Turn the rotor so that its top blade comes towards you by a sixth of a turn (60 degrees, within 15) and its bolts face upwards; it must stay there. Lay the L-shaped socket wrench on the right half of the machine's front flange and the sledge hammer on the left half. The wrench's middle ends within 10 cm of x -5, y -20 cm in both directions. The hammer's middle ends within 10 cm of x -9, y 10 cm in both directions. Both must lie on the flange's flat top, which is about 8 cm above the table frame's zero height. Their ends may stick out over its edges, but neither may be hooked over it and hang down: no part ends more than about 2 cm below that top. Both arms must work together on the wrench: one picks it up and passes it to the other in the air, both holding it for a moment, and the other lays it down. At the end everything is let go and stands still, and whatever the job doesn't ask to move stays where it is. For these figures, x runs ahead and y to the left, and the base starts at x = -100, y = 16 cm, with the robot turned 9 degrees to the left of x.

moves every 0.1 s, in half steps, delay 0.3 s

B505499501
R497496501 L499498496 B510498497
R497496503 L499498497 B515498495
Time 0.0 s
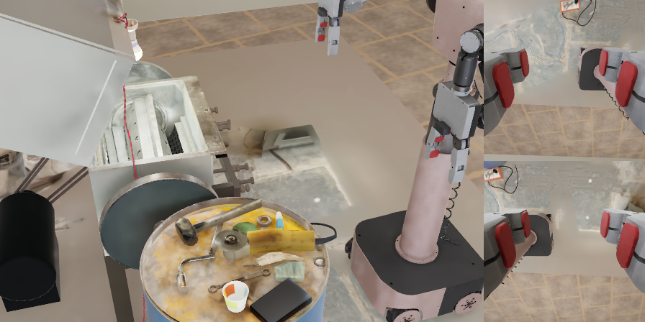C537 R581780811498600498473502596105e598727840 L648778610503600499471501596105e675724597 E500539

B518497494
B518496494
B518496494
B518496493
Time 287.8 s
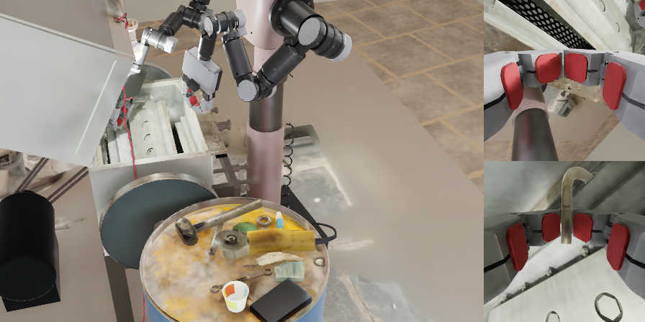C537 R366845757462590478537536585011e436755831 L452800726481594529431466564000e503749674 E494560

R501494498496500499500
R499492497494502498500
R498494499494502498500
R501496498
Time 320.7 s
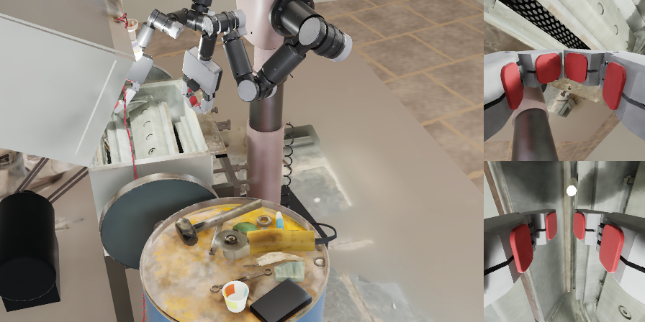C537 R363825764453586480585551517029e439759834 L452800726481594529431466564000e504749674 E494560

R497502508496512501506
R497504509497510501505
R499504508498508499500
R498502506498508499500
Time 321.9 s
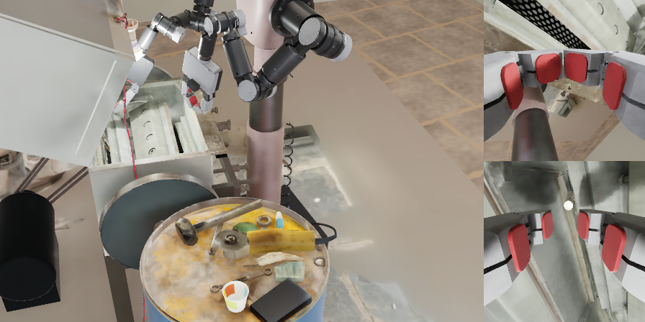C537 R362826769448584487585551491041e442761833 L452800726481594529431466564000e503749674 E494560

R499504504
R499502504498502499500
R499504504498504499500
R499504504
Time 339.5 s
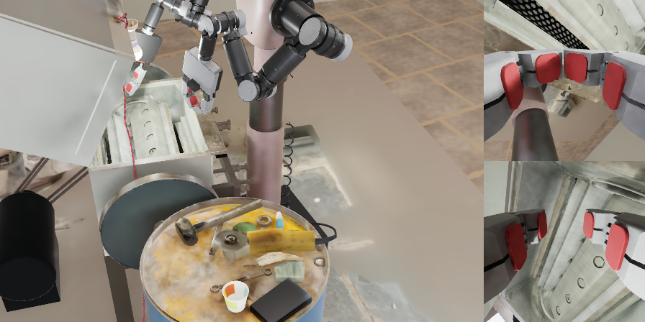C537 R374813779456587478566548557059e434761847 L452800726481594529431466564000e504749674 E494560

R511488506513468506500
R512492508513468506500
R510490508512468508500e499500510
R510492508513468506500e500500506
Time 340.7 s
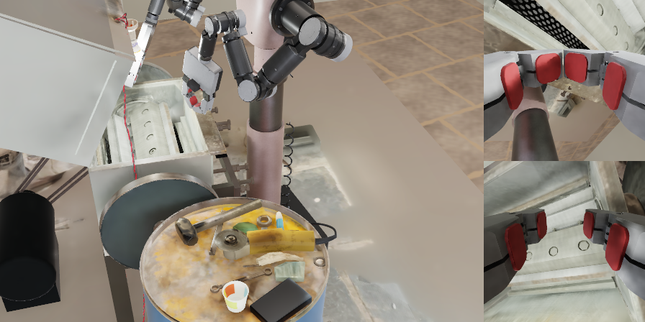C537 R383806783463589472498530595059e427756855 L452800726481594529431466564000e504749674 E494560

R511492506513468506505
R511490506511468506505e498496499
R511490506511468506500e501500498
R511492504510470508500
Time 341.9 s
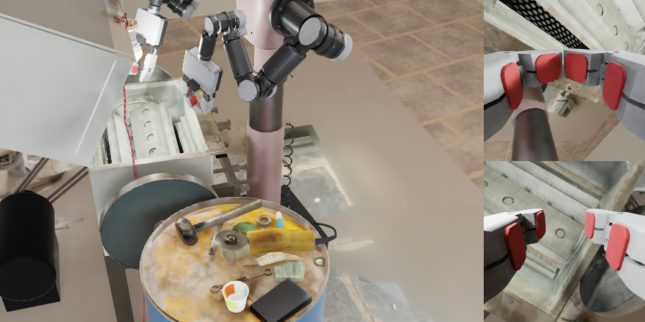C537 R390801787471592472431500572062e421748858 L452800726481594529431466564000e504749674 E494560

hold
B500500495
B500500489
B500500485
B500500482
B500500480
B500500479
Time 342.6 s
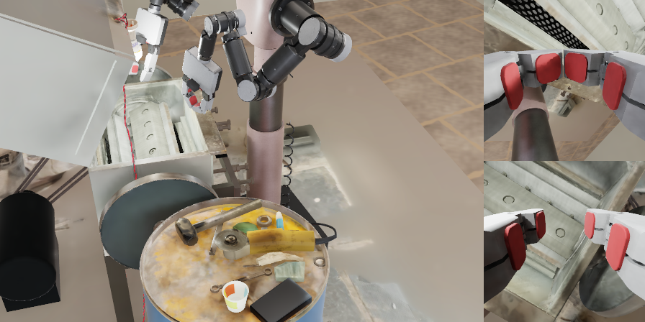C537 R391801787472592472430500572062e421749858 L451800726481594529431466564000e503749674 E494560

B500500479
B500500479
B500500479
B500500479
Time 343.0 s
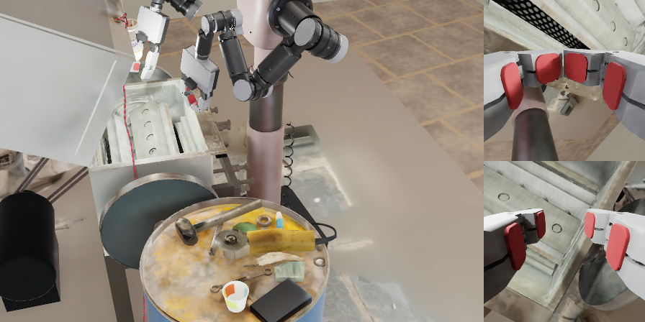C537 R391801792471592473433500574062e424749862 L450800728482594529434466567000e500749675 E494560

B500500479
B500500479
B500500479
B500500479
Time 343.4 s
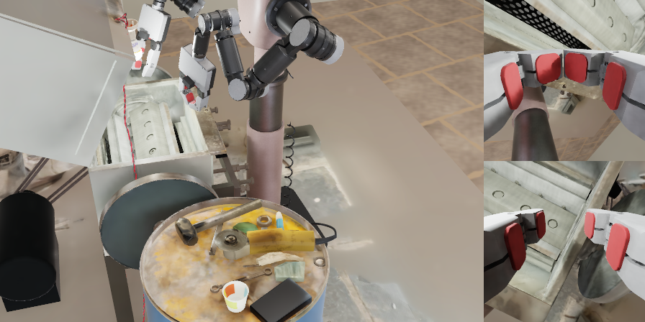C537 R392801797469592474436500577062e428749866 L448800731483594530436466569000e496749676 E494560

B500500479
B500500480
B500500480
B500500479
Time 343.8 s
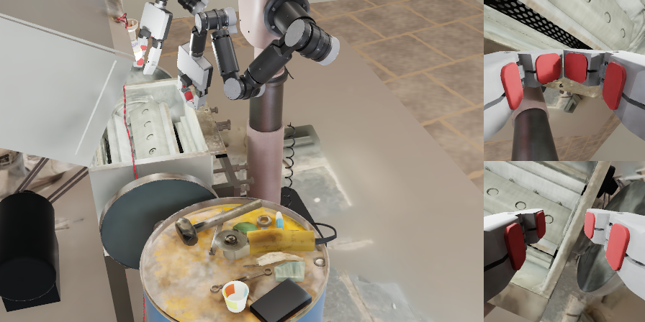C537 R393801802469592476439500579062e432749869 L447800734484594531439466572000e492749677 E494560

B500500479
B500500479
B500500479
B500500479
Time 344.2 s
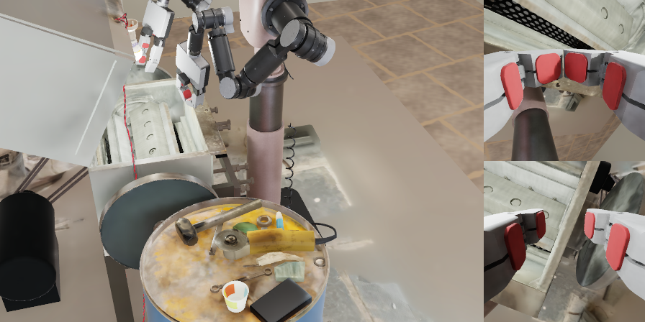C537 R394801807468592477442500581062e435749872 L445800737486594531442466574000e488749678 E494560

B500500479
B500500479
B500500479
B500500480
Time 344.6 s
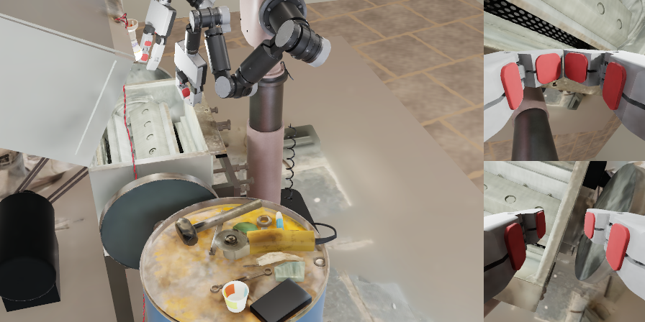C537 R396801812467592478446500584062e440749876 L444800740487594532445466577000e484749679 E494560

B500500480
B500500480
B500500479
B500500479
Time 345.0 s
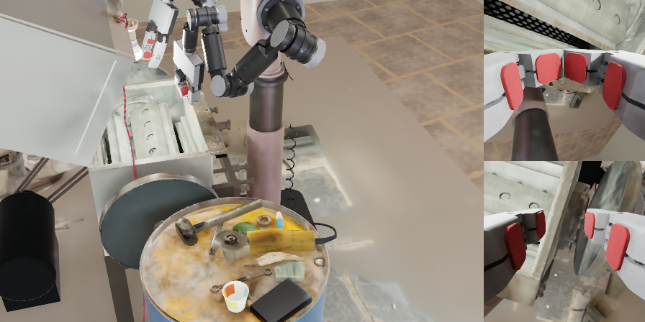C537 R398801816466592479448500586062e444749879 L443800743488594532448466579000e481749680 E494560

B500500479
B500500479
B500500479
B500500479
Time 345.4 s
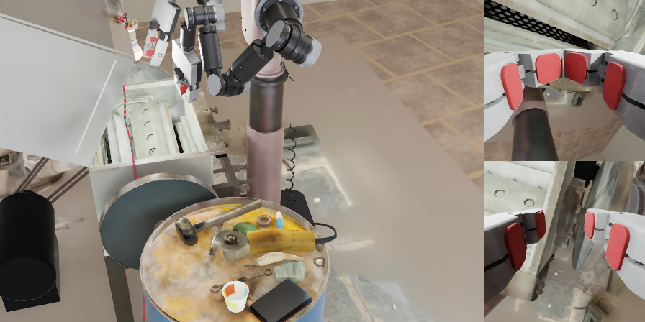C537 R400801822465592481452500588062e448749882 L441800746490594533451466581000e477749682 E494560

B500500479
B500500479
B500500479
B500500479
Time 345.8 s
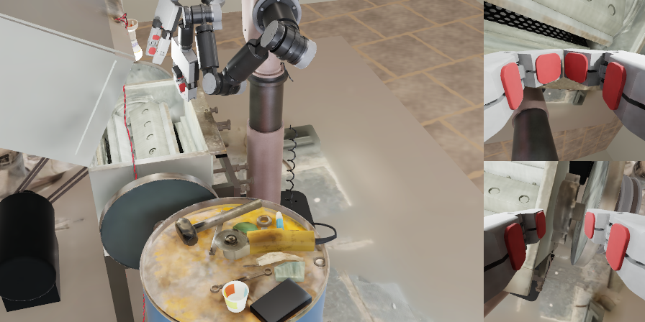C537 R402801826464592482456500590062e453749885 L440800749491594533455466583000e474749684 E494560

B500500480
B500500480
B500500479
B500500479
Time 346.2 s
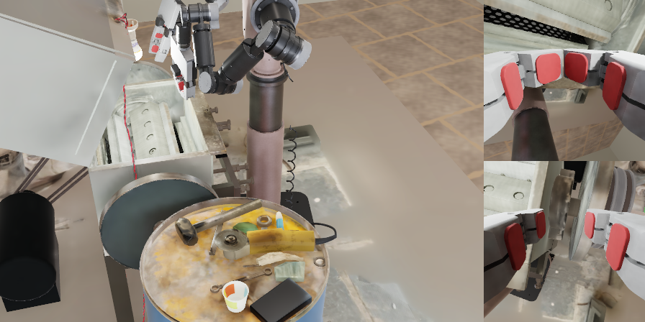C537 R404801831464592484459500591062e457749887 L440800753492594534458466584000e470749686 E494560

B500500479
B500500479
B500500479
B500500480
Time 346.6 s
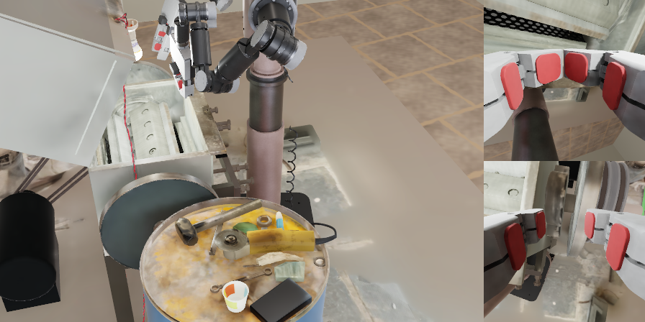C537 R406801835463592485462500593062e461749889 L439800755493594534461466586000e467749688 E494560

B500500479
B500500479
B500500479
B500500479
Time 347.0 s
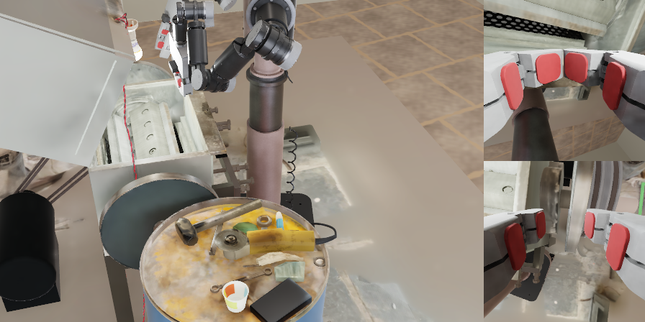C537 R409801840462592487467500594062e466749892 L438800759495594534465466587000e464749690 E494560

B500500479
B500500480
B500500480
B500500485
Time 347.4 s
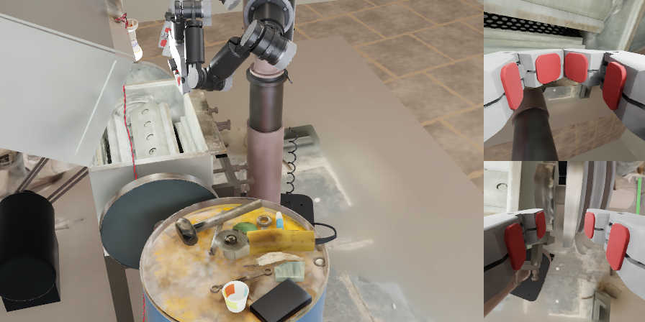C537 R411801844462592488470500595062e471749894 L438800762496594534468466589000e460749692 E494560

B500500491
hold
hold
hold
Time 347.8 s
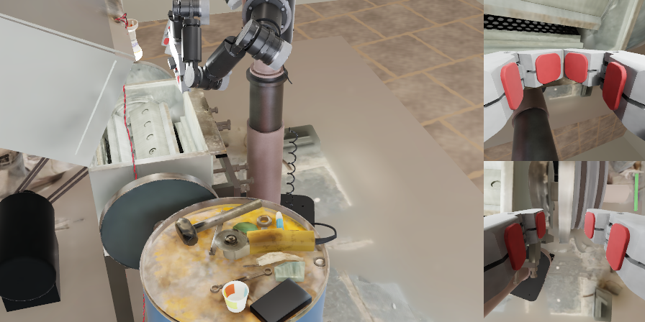C537 R414801848462592489473500596062e475749895 L437800765497594534471466590000e458749694 E494560

hold
hold
E650500
E650500
E602500
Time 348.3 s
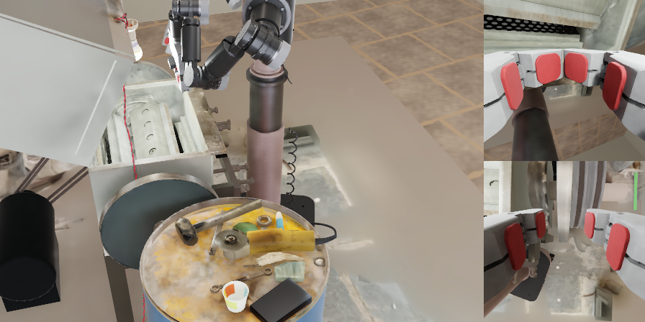C537 R415801849462592490474500597062e476749896 L437800766498594534472466590000e457749695 E494560

E533500
hold
hold
hold
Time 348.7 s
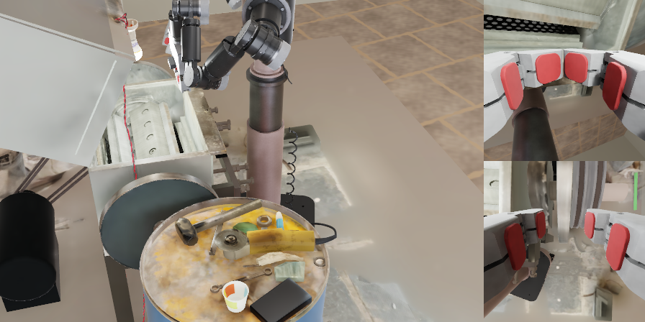C537 R415801849462592490474500597062e476748896 L437800766498594534472466590000e457749695 E523560

R491500497
R483502494
R479502493
R475502493499500502500
R473502493e499508485
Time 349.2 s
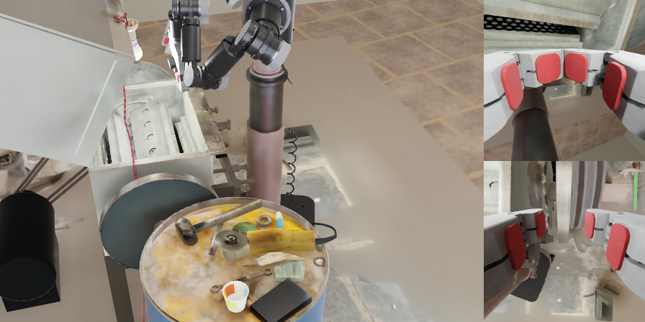C537 R413801848461592490475500597062e476748895 L437800766498594534472466590000e457749695 E524560

R475504493e496506480
R485502493
R485502495
R477502494499500502500
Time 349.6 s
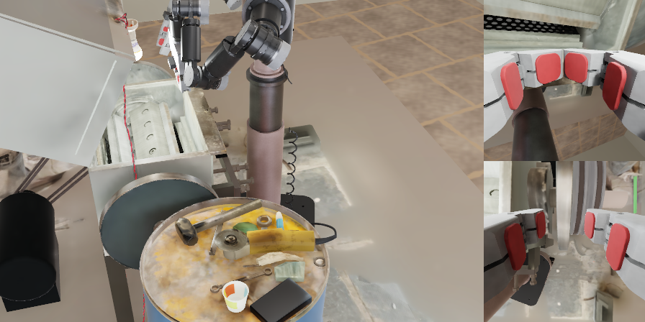C537 R408801847461591489474500597062e475748893 L437800766498594534472466590000e457749695 E524560

R475502494
R475504494
R479502495
R479502493499500502500
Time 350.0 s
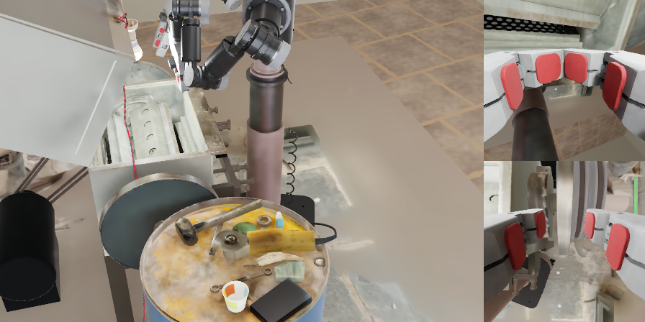C537 R404802845460591489475501597062e474748892 L437800766498594534472466590000e457749695 E524560

R475502492e498502489
R475504494
R473502491499500502500
R479502495
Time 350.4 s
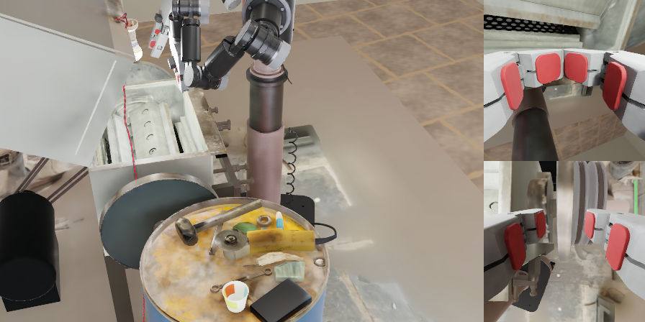C537 R398803844459591489475501597062e472746890 L437800766498594534472466590000e457749695 E524560

R480504495502500501505
R477504494499498502505
R475504494
R475506494
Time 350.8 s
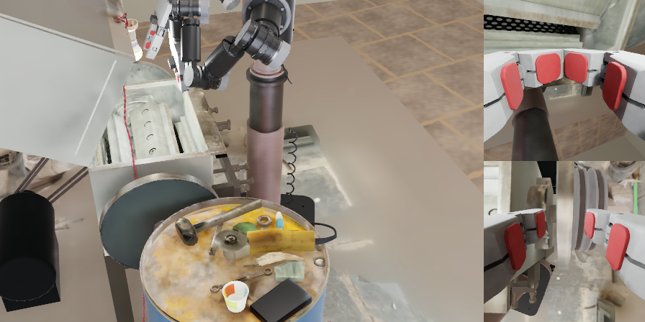C537 R394803843458590489475501597062e471746888 L437800766498594534472466590000e457749695 E524560

R484504497
R487506495
R479510495
R477512494501500503500
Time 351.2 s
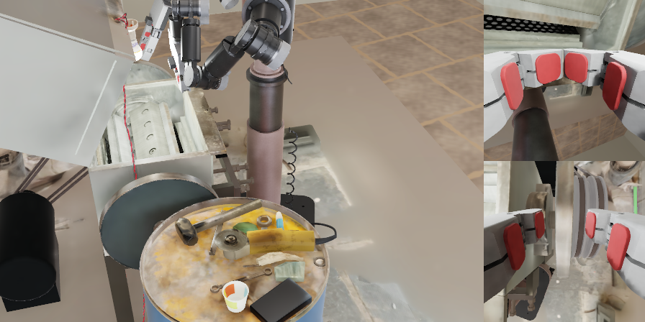C537 R388804841457590488474501597066e470744887 L437800766498594534472466590000e457749695 E524560

R487508495
R491512497
R487518495
R487520495
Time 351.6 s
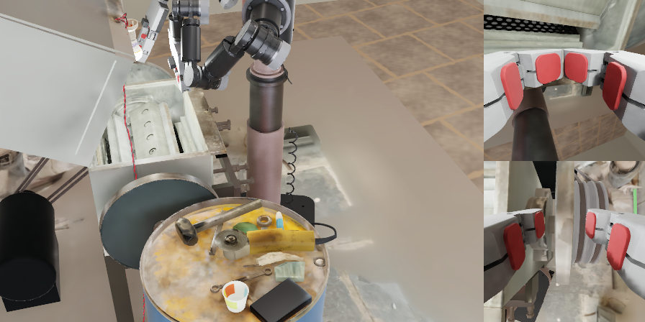C537 R384806840456589488474500597066e469744885 L437800766498594534472466590000e457749695 E524560

R491520497
R494518500
R496518501
R496516499
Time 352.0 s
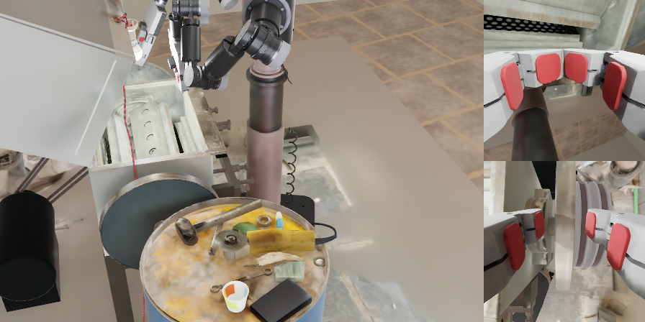C537 R381810839456589488474500597066e469744884 L437800766498594534472466590000e457749695 E524560

R499510497
R498508499
R498512499
R498512499
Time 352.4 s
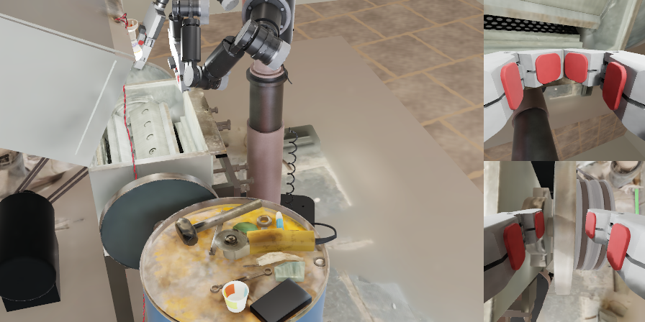C537 R380813839456589488474500597066e470745884 L437800766498594534472466590000e457749695 E524560

R498510499
R498510499
R498510499
R498508499
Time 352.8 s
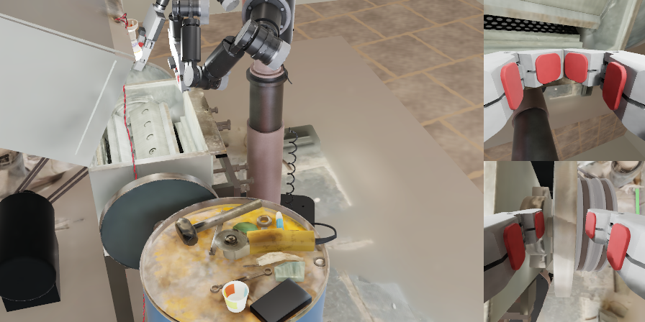C537 R380815839456589488474500597066e470746884 L437800766498594534472466590000e457749695 E524560

R498506499
R498506499500500500486
R498504499500500500486
R500504500
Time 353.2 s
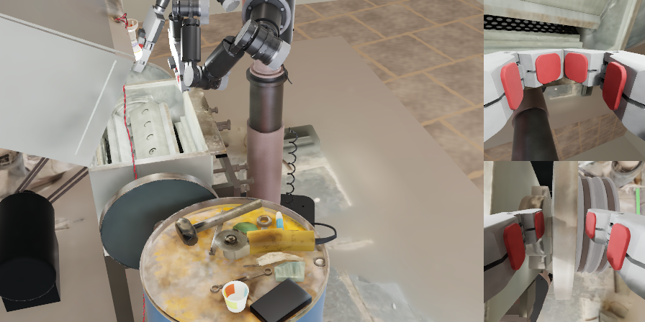C537 R379817839456589488474500597066e470746883 L437800766498594534472466590000e457749695 E524560

R500502500500500500492
R500500500500500500494
hold
hold
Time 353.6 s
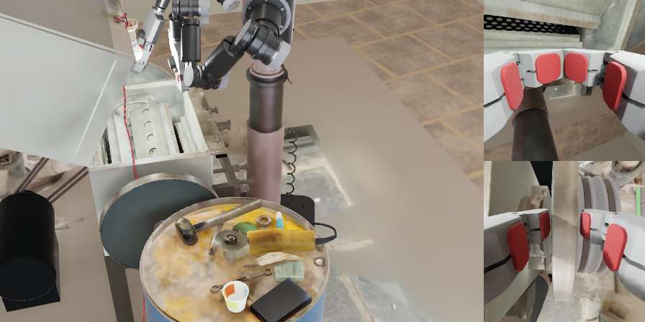C537 R379818839456589488474500597046e470746883 L437800766498594534472466590000e457749695 E524560

hold
hold
hold
hold
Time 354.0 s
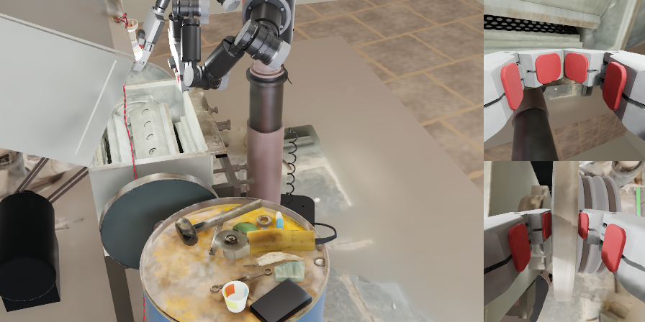C537 R379818839456589488474500597043e470747883 L437800766498594534472466590000e457749695 E524560

R500500500500500500496
R500502500
R499500497500500500510
R498500499
R498502499500500500495
R500504500500500500495
R499502497500498500509
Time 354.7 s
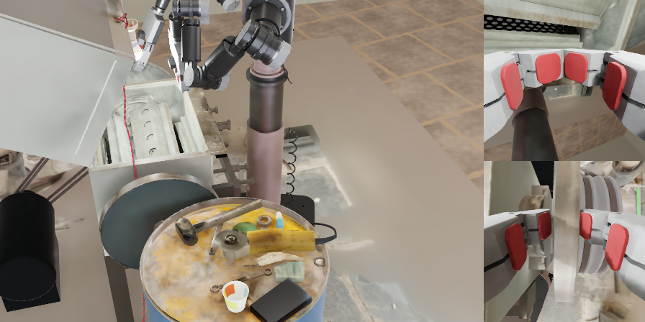C537 R379818838457589488474500597037e470747883 L437800765497594534472466590000e457749695 E524560

hold
R497504501500500500494
R497504501
R500504500500500500507
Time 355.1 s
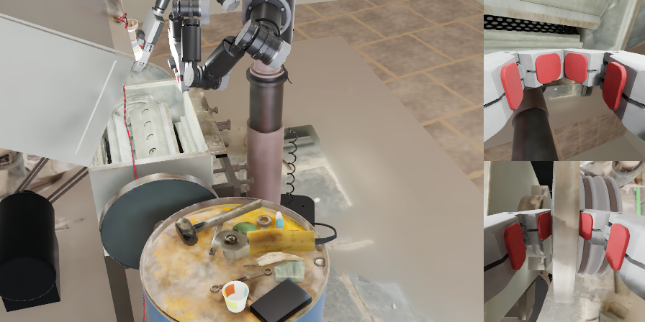C537 R378819838457589488474500597032e470747883 L437800765497594534472466590000e457749695 E524560

R500504500
R498504499500500500496
R498504499
R500504500502498501505
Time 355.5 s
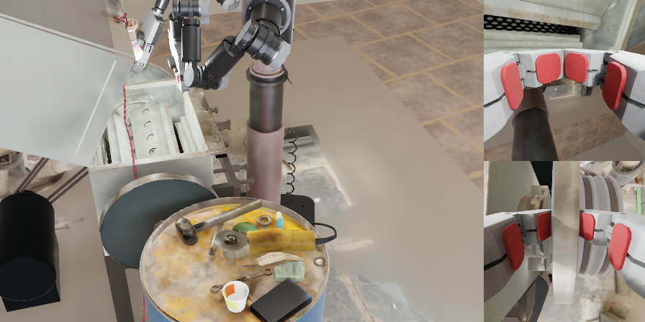C537 R378819838457589488474500597026e470747883 L437800765497594534472466590000e457749695 E524560

R499504502502498501509
R497502501500500500496e496492505
hold
R499502502
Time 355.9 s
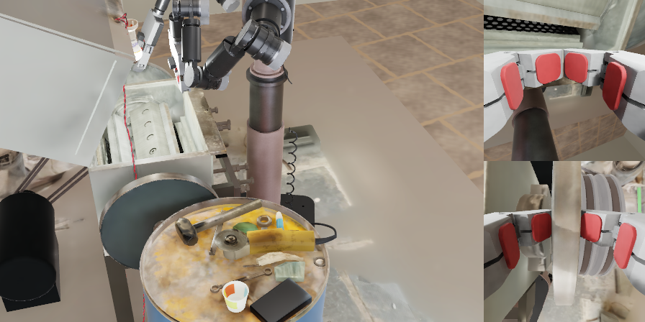C537 R378820838457589488475501597020e470747883 L437800765497594534472466590000e457749695 E524560

R499502502502498501505
R499502502502498501506
R498500499500498500505
hold
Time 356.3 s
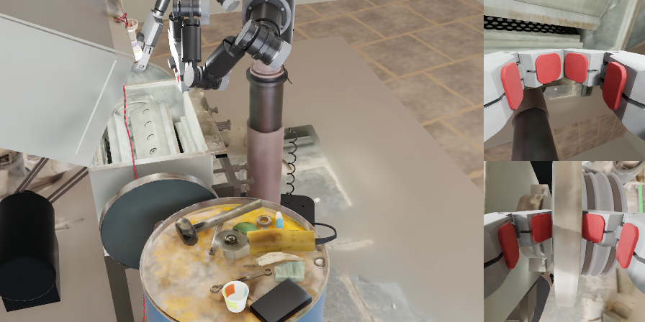C537 R378821838457590488476501597015e470746883 L437800765497594534471466590000e457749695 E524560

hold
hold
hold
R501500503
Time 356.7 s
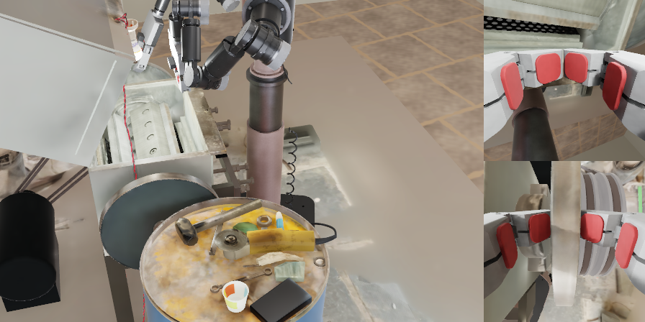C537 R378821838457590488475501597015e470746883 L437800765498594534472466590000e457749695 E524560

R502500501
R504502501
R508500503
R510500501
R511504504
R515504505499500502505
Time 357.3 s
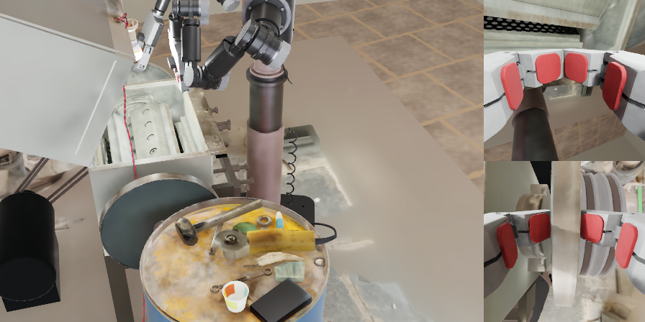C537 R378821838457589488475501597016e470747884 L437800765497594534472466590000e457749695 E524560

R517504506501500503505
R520504505499500502506
R521504507499500502506
R521506507499500502505
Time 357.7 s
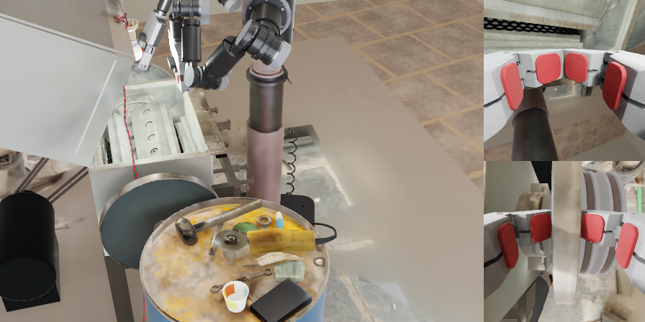C537 R380821838456589488475501597016e472749885 L437800765497594534471466590000e457749695 E524560

R519506507499500502505
R519506507e523524500
R521506507e524526498
R520508505499500502500
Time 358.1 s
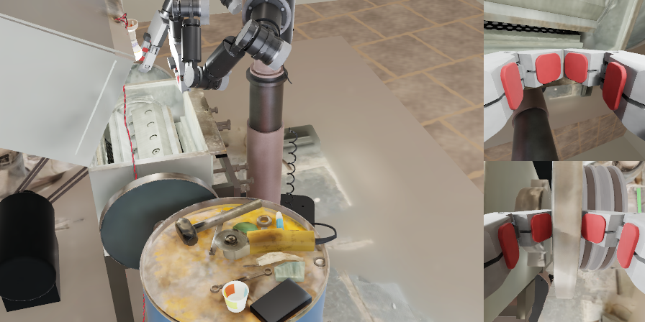C537 R384822839454588487475501597015e475752888 L437800765497594534471466590000e457749695 E524560

R520508505
R521508505499500502505
R521508507
R521510507499500502500
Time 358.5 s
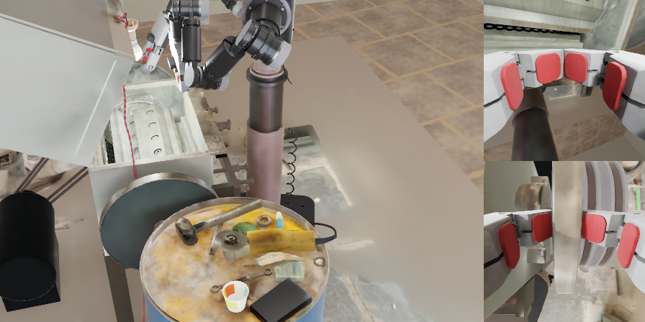C537 R387823840453587487475500597016e479757888 L437800765497594534471466590000e457749695 E524560

R519510507
R521512507
R519510507499500502500e529524497
R519510507e533526497
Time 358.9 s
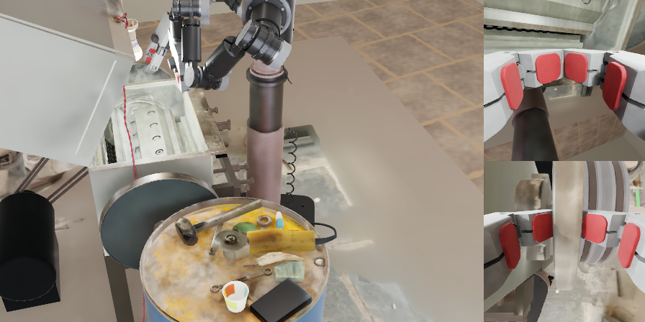C537 R391824841451586487474500597016e483760890 L437800765497594534471466590000e457749694 E524560

R521512505499502502500
R521512507
R521514507
R519514507497500501500
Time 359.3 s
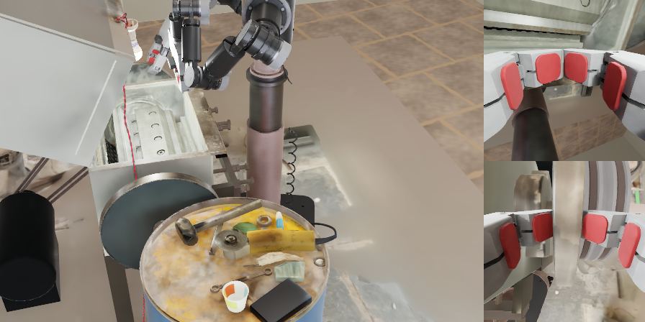C537 R393825842449585486474500597016e488764890 L437800765497594534471466590000e457749695 E524560

R519514507
R520514509
R519514507499502502500
R519516507e530518498
